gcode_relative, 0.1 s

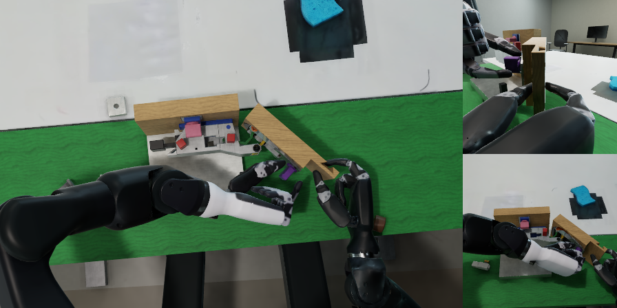R 420 -139 93, 65 76 4, 76 -65 1, 14, tips 6 100 171, 8 134 185, -6 94 121, -25 98 124, -43 98 120. L 411 -80 118, 71 -64 -29, -70 -59 -41, 40, tips 5 112 164, 5 175 168, 14 113 108, 34 116 106, 51 119 104. Camera 306 23 1218, 13 -1 -99, -5 -100 0

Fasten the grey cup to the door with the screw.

T1 G91 G1 X0.0 Y0.0 Z0.0 A0.0 B0.0 C0.0 S0.0
T2 G91 G1 X0.4 Y0.2 Z-0.6 A-2.7 B2.9 C0.2 S47.4
